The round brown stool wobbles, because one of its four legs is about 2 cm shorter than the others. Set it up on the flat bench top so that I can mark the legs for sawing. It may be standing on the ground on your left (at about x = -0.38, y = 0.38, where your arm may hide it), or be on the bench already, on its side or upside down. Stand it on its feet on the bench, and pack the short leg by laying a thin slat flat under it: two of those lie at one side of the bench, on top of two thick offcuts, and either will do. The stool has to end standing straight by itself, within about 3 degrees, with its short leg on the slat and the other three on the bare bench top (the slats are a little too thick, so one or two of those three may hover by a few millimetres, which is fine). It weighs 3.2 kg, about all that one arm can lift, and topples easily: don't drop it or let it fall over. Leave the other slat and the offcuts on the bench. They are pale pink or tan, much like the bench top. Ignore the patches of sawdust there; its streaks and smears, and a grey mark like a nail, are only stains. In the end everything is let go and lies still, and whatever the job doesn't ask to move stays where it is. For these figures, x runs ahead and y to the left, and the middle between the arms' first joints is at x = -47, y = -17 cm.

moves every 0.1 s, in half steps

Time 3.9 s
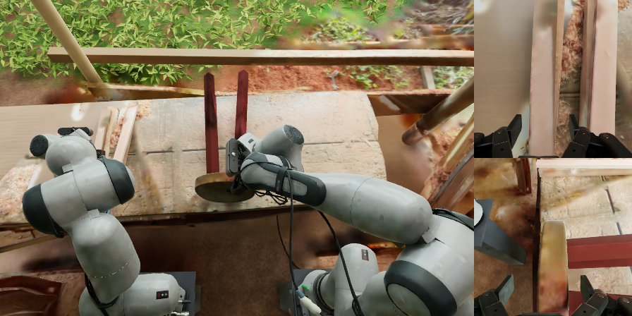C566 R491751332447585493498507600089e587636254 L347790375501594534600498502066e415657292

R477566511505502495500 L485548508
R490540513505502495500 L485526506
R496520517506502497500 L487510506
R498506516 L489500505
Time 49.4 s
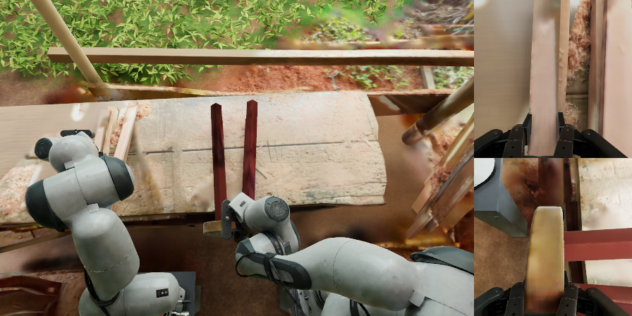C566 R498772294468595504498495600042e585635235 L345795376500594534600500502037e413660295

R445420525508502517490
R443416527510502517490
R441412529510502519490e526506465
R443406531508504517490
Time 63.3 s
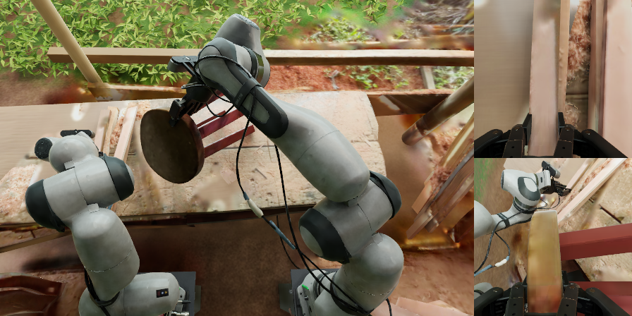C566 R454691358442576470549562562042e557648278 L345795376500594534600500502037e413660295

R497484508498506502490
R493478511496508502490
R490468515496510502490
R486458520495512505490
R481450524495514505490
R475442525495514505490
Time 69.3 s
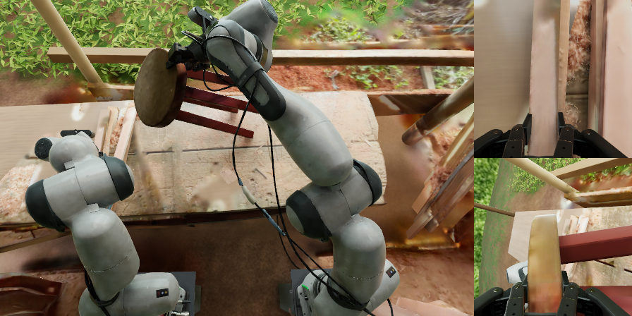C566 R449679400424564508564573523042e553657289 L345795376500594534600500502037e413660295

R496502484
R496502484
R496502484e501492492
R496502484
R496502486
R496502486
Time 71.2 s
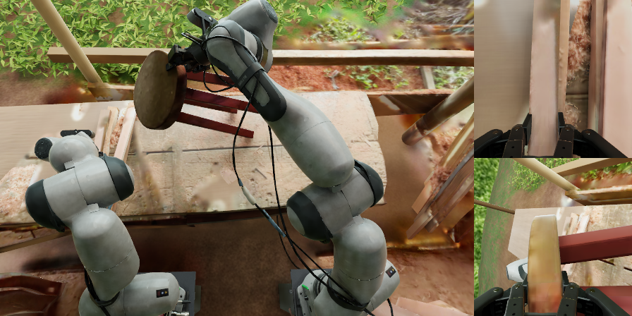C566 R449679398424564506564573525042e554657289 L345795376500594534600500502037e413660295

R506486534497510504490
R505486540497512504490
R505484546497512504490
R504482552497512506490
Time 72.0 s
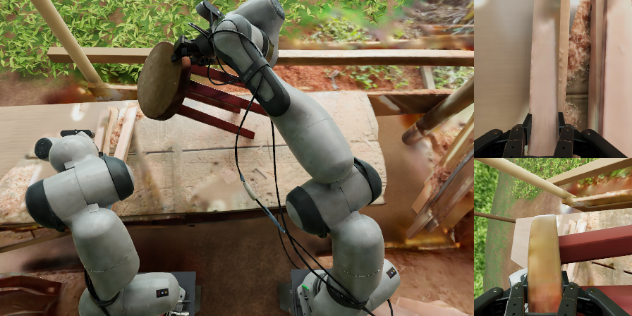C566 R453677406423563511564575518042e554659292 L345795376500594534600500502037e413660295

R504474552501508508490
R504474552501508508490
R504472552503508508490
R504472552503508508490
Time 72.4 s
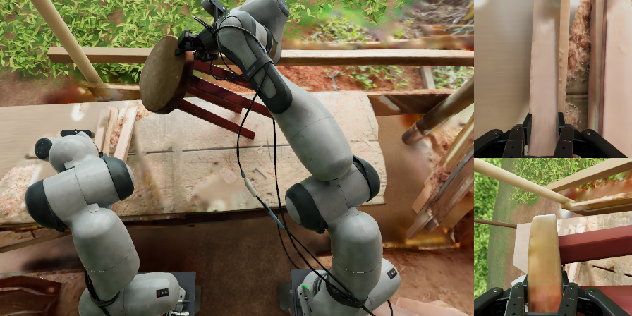C566 R456676410422562513563577514042e554661294 L345795376500594534600500502037e413660295

R504470552503508510490
R506470554505510509490
R509470555505512509490
R511470557505514509490
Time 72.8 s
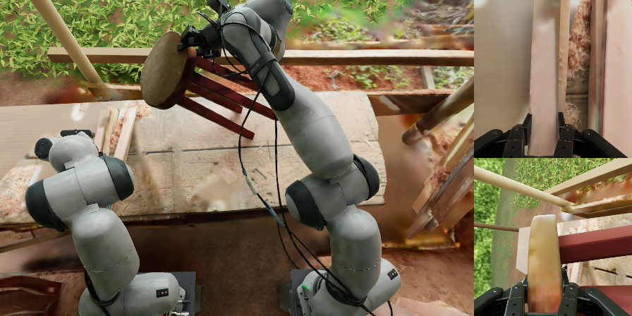C566 R458675413421560514561578511042e555662296 L345795376500594534600500502037e413660295

R511470561505516511490
R514470563505518511490
R514470563505520511490
R514470563505520511490
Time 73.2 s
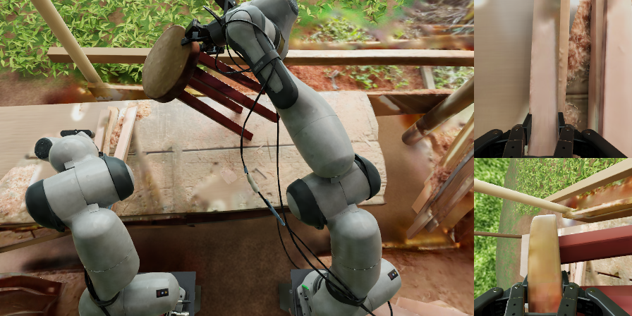C566 R460673418420558519559580506042e556662296 L345795376500594534600500502037e413660295

R515472561505520511490
R517472558505518509490
R519474558505520509490
R519474556505520511490
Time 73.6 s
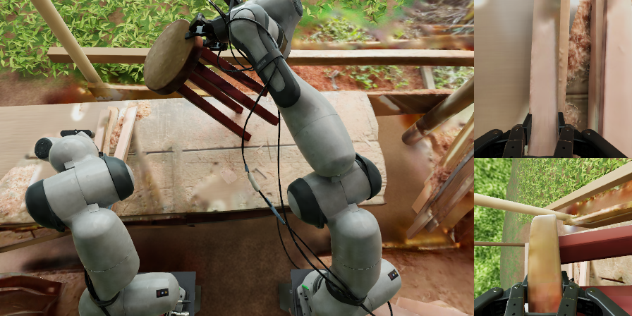C566 R463672422420555524557582501042e556663297 L345795376500594534600500502037e413660295

R521474556505520511490
R523474554507520511490
R524476549507520509490
R526476547507522509490
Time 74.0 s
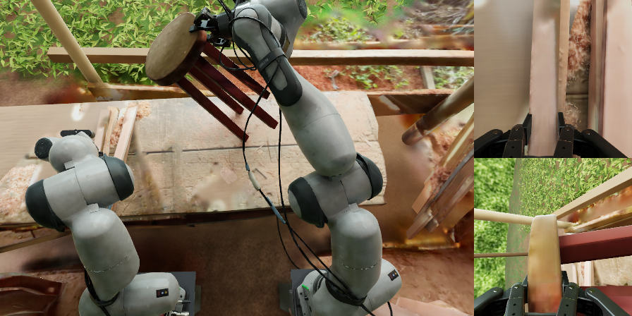C566 R467670427421553530554584495042e557662297 L345795376500594534600500502037e413660295

R527478543507522509490
R529478539507520509490
R529480537507520509490
R528482533507520509490
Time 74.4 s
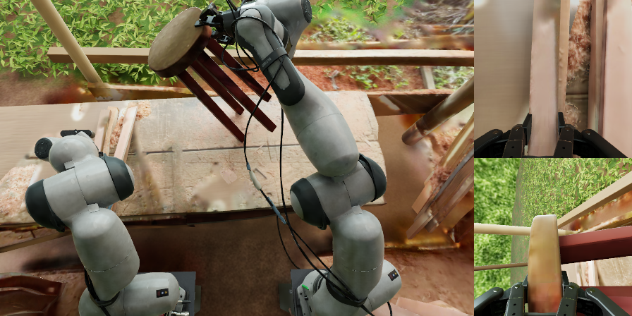C566 R471669431422550537550586490042e558661295 L345795376500594534600500502037e413660295

R528482533507520509490
R526482529507520507490
R525484525507520507490
R523484523507522507490
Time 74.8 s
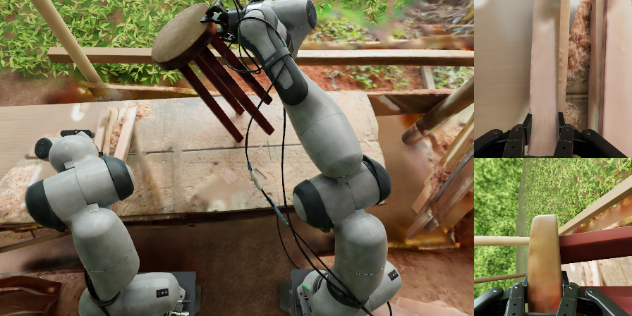C566 R475668434423547543546588486042e559658293 L345795376500594534600500502037e413660295

R522486519509522507490
R522486516509522505490
R520488512509520505490
R517488510508518503490
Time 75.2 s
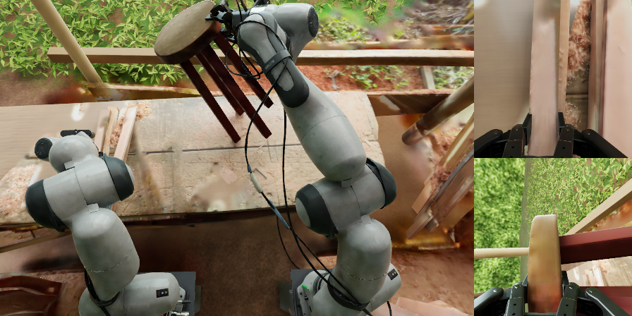C566 R478667436426545550542589483042e559655290 L345795376500594534600500502037e413660295

R513488510508514503490
R511488509508512503490
R507490509506510501490
R503490508506506499490
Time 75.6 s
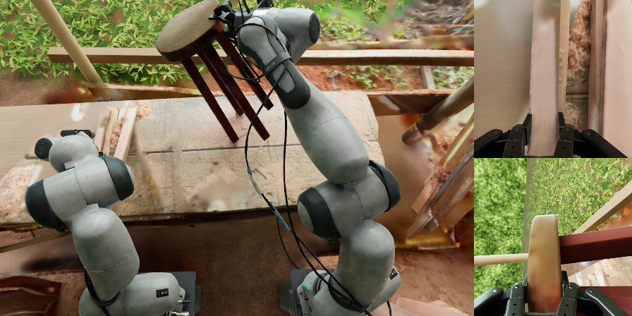C566 R481667436428543555539590481042e560653288 L345795376500594534600500502037e413660295

R497490508506504499490
R497492506506504499490
R497492508506504499490
R497492508506504499490
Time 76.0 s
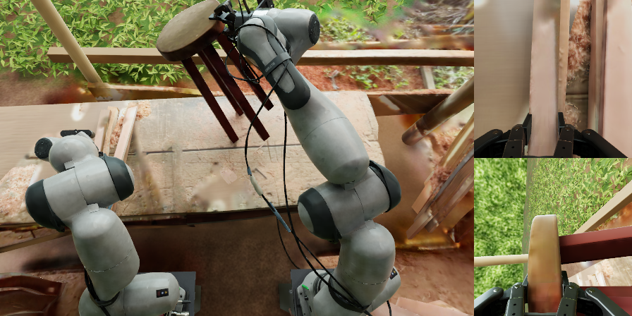C566 R481667436429543555539590481042e560653287 L345795376500594534600500502037e413660295

R495492509506502499490
R495492509506502499490
R497492508506502499490
R497492508
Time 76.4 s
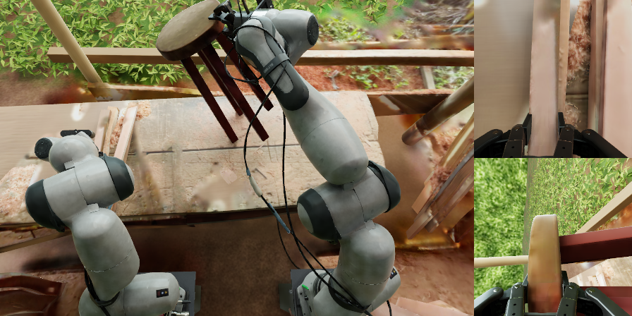C566 R481667436429543556539590481042e559653287 L345795376500594534600500502037e413660295

R499492506
R499492506
R499492506
R498492504
R505490507 L500488500
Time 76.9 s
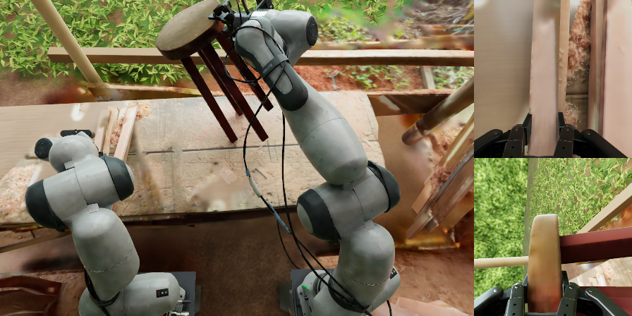C566 R480667436429542557539590481042e559653287 L345795376500594534600500502037e413660295

R511490509 L500478500
R518490514502500502490 L500460500
R522490519 L500444500
R527490523500502504490 L506410497
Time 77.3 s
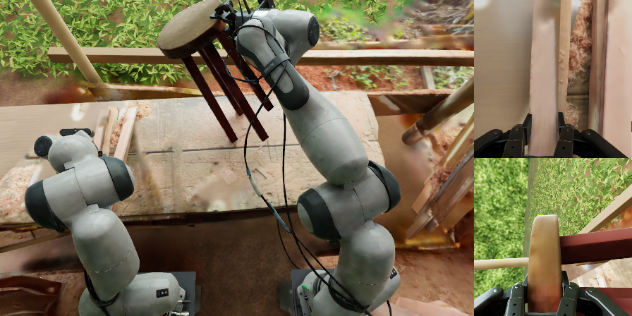C566 R482666437430542557539590481042e559653287 L344794376499594533600500503037e413660294

R527490525 L513384494502504500490
R525492527498504502490 L557380473500516498490
R523492525498506502490 L599390448498528496490
R523494521498508502490 L638416425495538495490
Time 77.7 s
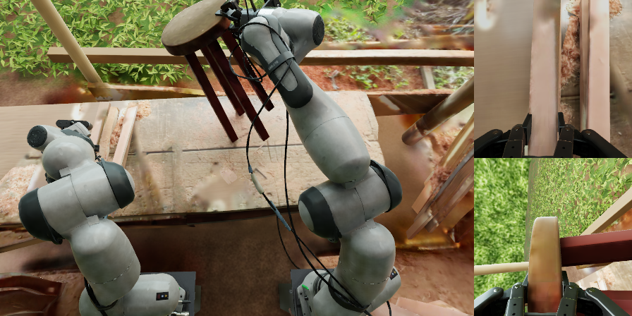C566 R486666440431541559537591480042e560653288 L348779377498595532600504495037e417652286

R522496516500512502490 L660438410495542495490
R520496512500514504490 L670450403495544495490
R519498504500514502490 L669456399495546495490
R516498498500514504490 L665456400498548496490
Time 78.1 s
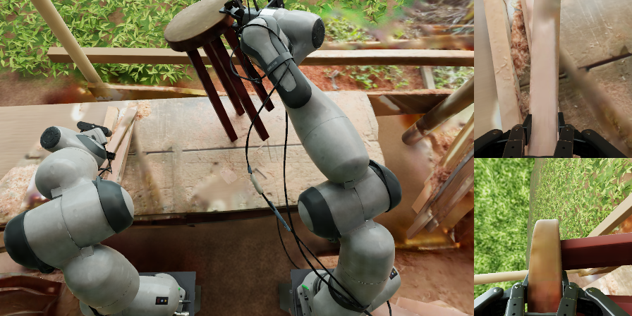C566 R489665442434540564535591479042e560653288 L368775368504596527597502476037e421643273

R515500492498514502490 L662454402498548496490
R516500486498514504490 L660456406498546496490
R518500482497514504490 L663456412500544496490
R518500480497514504490 L667460416500544496490
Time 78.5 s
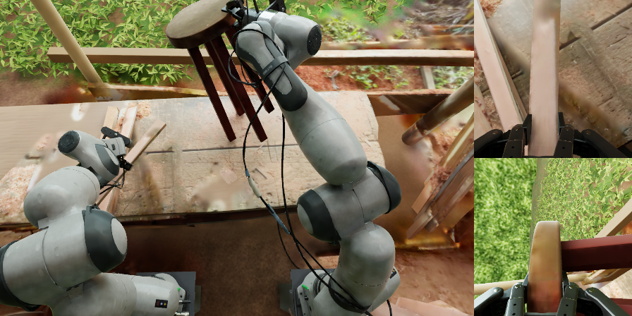C566 R491665443439537570532592478042e559652286 L392771356509597521587502451037e422637256

R517500478497514504490 L667464416500542496490
R517500478497512504490 L667470418498540496490
R517500476497512504490 L666474420498540496490
R517500476497512504490 L664478424496538498490
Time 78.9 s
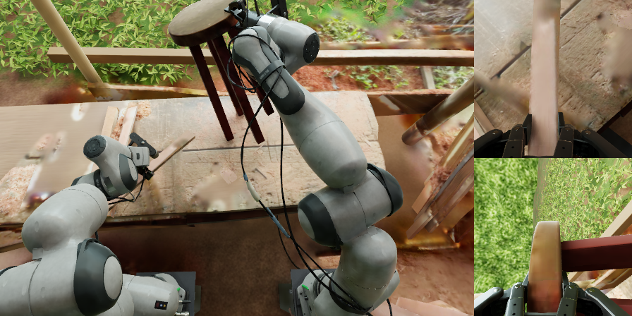C566 R493665443444536575529593477041e559651284 L416768348512598517575502434037e423635243

R519500474497512504490 L663480428496536498490
R521500471497512504490 L661484432496534498490
R521500469497510506490 L659486435496532498490
R522500467497508506490 L658492439496526500490
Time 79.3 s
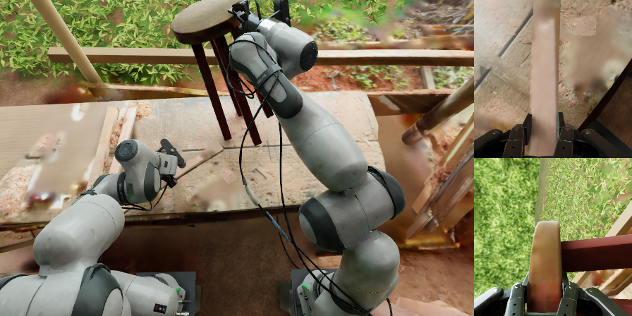C566 R496665442448534579526594476041e559650282 L437768342514598514565502424037e425635236

R524500465497506506490 L657496445496522500490
R521502459499502506490 L656500453496512498490
R515502454 L653504462
R510502450500494504490 L654512474500492496490
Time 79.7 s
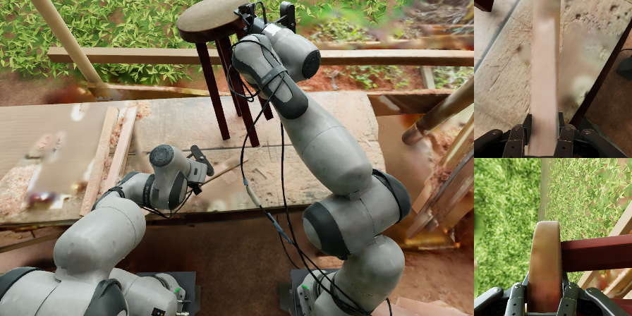C566 R500665440452531582521595476041e560648279 L461768335513599511558501418037e427635235

R506502449500494502490 L655520485500484496490
R504502449502492502490 L659528495499474494490
R504502449502492502490 L662532507499470494490
R502504449502492502490 L661534513499464494490
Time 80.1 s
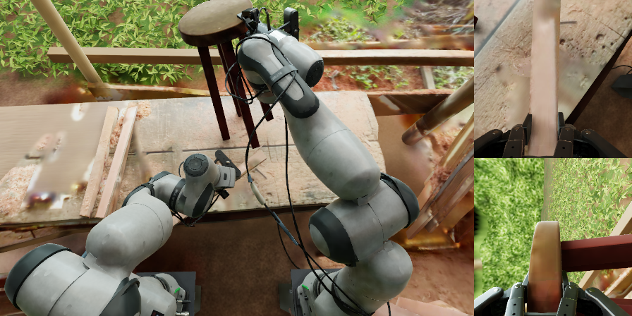C566 R502665436452529583520596478041e562645276 L484771332513598514566502425037e434635241

R502504449502492502490 L659536519499462494490
R502504449502492502490 L660538523499460494490
R502504449502492502490 L660540525502458496490
R504504451502492502490 L658546527502454496490
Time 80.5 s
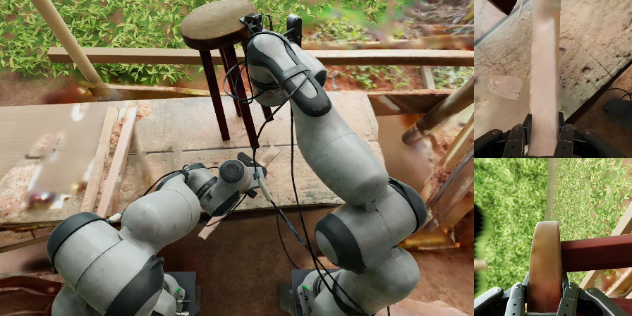C566 R504665432452526584518596481042e564643273 L507775333512598518579502439037e442637253

R504504453502492502490 L659550529503448496490
R507504455502490502490 L657556534505440495490
R509504459502490504490 L654562540508432497490
R509504461502490504490 L642568545508426499490
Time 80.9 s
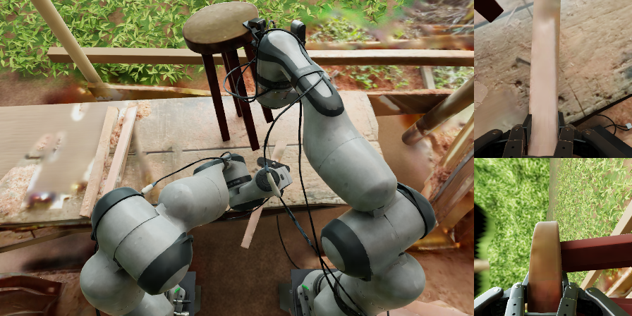C566 R507666428452524584517597482042e567641270 L533783335509597524595499469037e456645267

R510504465502490504490 L635570550510422503490
R500502470502488502490 L623568552513424505490
R493500475502488502490 L617564554515428504490
R487500479502486500490 L599552551515440504490
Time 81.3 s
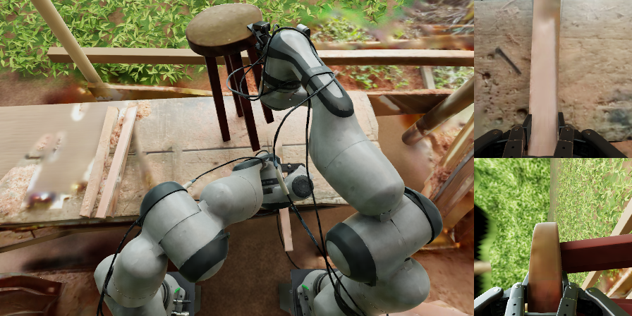C566 R510666426453523585515597482042e568640268 L550792337500596528600499503037e472656272

R484498482502486502490 L582542549513450505490
R484498484500486502490 L560528543511462505490
R484498484500486502490 L543516539509470505490
R484498486500488502490 L524506529507480505490
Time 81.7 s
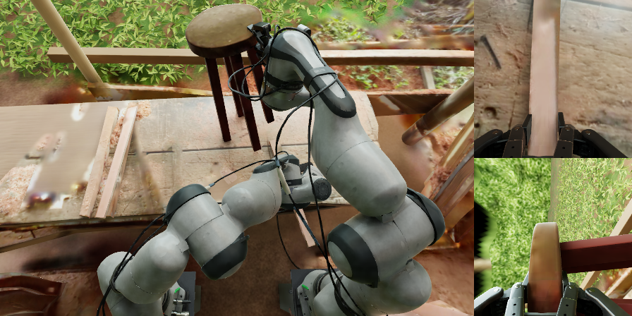C566 R510666425451523584516597483042e569640267 L561799342493595531596498526037e483666274

R484498486500490502490 L511498521503488506490
R485498490500494502490 L504494514501494506490
R487498493 L497490510501496506490
R487498493 L497490508
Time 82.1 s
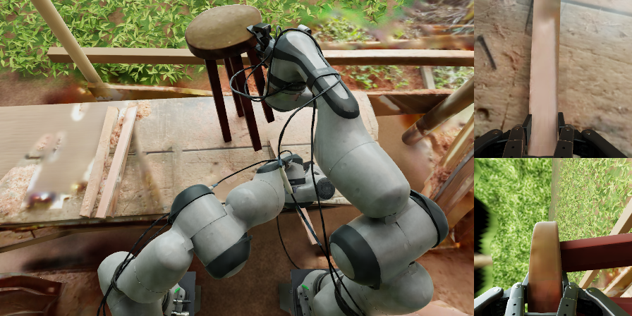C566 R510666425449522583516597484042e570640266 L563800343491594532596499529037e485668274

R487498495 L495490507
R487498495 L497492504
R489498495 L498496500
R492498497
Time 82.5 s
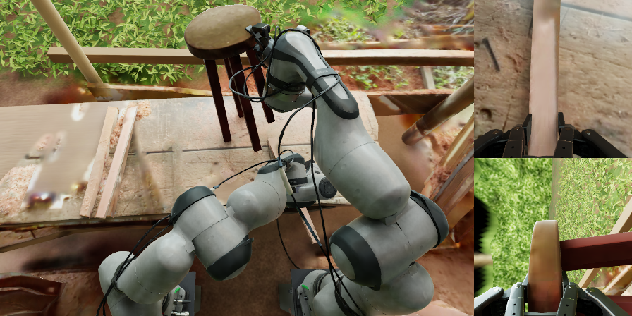C566 R509666424448522583516597484042e570640266 L562799344489594532595500532037e485669273

R494500499
hold
hold
hold
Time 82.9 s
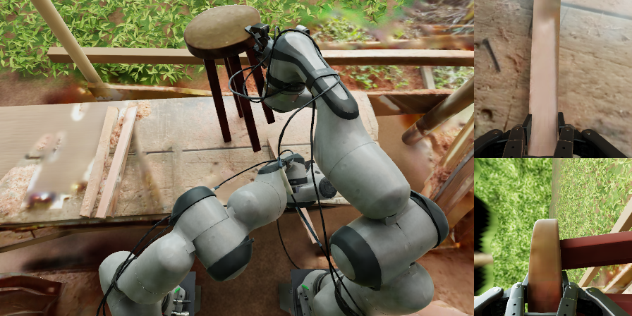C566 R508666424448522582516597484042e570640266 L562799344489594532595501531037e485669273

hold
hold
hold
L514512502498500498490
L529524503496500497490
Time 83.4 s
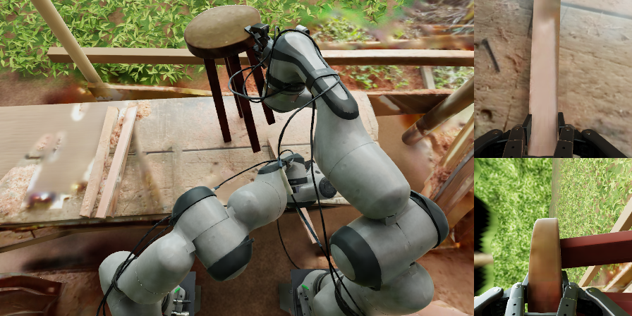C566 R508666424448522582516597484042e570640266 L562799344489594532595501530037e486669273

L522526530
L509526557
L495518577
L484510588
